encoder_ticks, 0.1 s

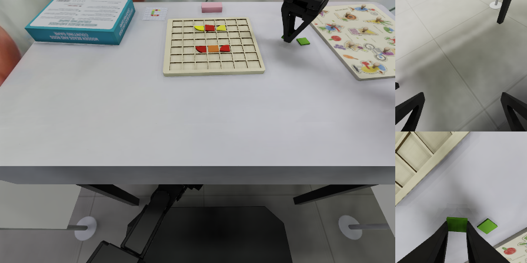R joints -106 35 115 -85 -104 6 77, 606 -189 35, -2 -1 -100, 78 -63 -1, 23. L joints -9 -4 -21 79 -11 -10 -17, 445 44 -377, 68 -37 -63, -56 -82 -12, 99. Torso joints 200. Base. Camera 217 26 274, 49 0 -87, -1 -100 -1
843,2451,3358,1076,869,2113,2920,23,1949,2004,1806,2945,1928,1939,1853,99,200,0,0,2048

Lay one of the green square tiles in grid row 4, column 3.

843,2416,3350,1085,869,2152,2923,18,1949,2004,1806,2945,1928,1939,1853,99,200,0,0,2048
